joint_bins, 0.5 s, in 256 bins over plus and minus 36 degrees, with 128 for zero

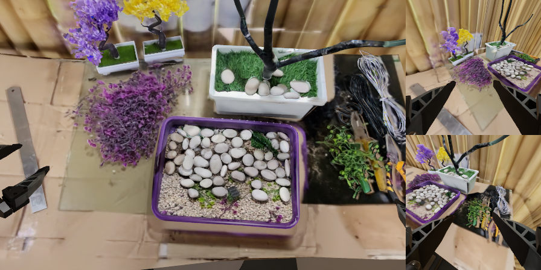R joints -124 -78 153 -120 0 28 82, 255 -409 175, 75 31 -59, 38 -93 0, 82. L joints 112 -77 -135 -117 2 30 -82, 337 299 178, 68 -56 -47, -60 -79 8, 82. Camera 110 -20 827, 38 -1 -92, -2 -100 0

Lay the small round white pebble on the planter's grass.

128 128 128 128 128 128 128 255 72 147 218 146 132 131 125 255
